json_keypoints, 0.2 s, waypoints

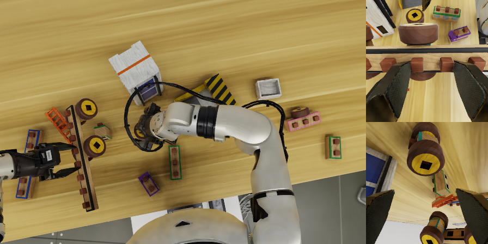R 287 68 122, 24 40 -88, -86 51 0, 72. L 230 230 174, 6 -70 -71, -100 -9 1, 45. Camera 126 -11 894, 19 -4 -98, -18 -98 0
{"right": {"points": [258.1, 19.9, 228.4, 326.0, 44.9, 122.2, 247.0, 91.5, 122.2]}, "left": {"points": [223.3, 314.1, 259.4, 197.4, 227.2, 174.3, 262.5, 232.8, 173.9]}}

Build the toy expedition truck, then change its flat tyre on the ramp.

{"right": {"points": [257.6, 20.9, 206.6, 325.7, 43.7, 100.0, 247.5, 92.8, 100.5]}, "left": {"points": [223.3, 314.1, 259.4, 220.0, 229.2, 174.1, 239.9, 230.9, 174.0]}}
